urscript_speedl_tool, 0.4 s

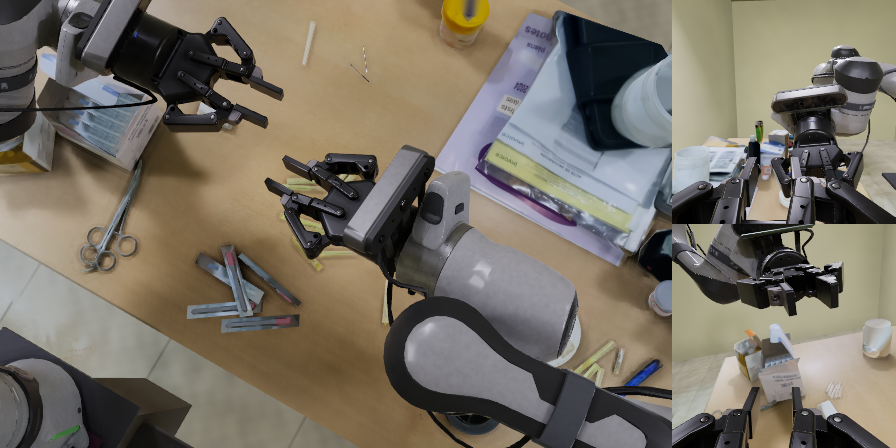R -58 845 228, -81 29 51, 56 15 81, 30. L -77 774 289, 90 0 -43, -43 0 -90, 31. Camera 1095, 0 98 20, 100 0 0

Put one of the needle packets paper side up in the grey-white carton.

speedl(in_tool([-0.083, -0.067, 0.033, -0.28, -0.64, 0.28]), a=5) # right
rq_move(167) # right
speedl(in_tool([-0.002, 0.002, -0.001, -0.01, -0.01, 0.00]), a=5) # left
rq_move(163) # left
